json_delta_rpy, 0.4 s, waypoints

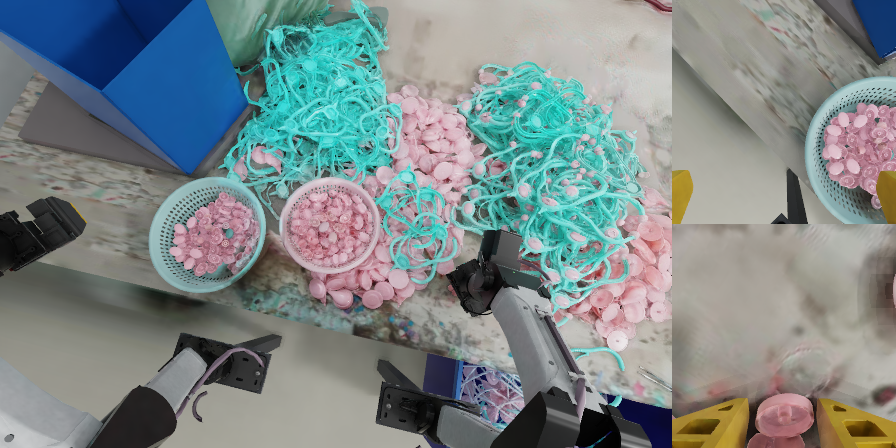R 276 -268 14, 9 -9 -99, -79 -61 -2, 33. L 160 450 310, 33 32 -89, 72 -69 1, 94. Camera 151 3 752, 27 6 -96, 22 -98 0

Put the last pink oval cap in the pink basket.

{"right": {"position": {"x": -1.1, "y": 0.1, "z": -1.5}, "rotation": {"roll": 0.0, "pitch": 0.3, "yaw": 0.0}, "grip": 0.33}, "left": {"position": {"x": 0.2, "y": -0.1, "z": 0.0}, "rotation": {"roll": 0.0, "pitch": 0.0, "yaw": -0.1}}}
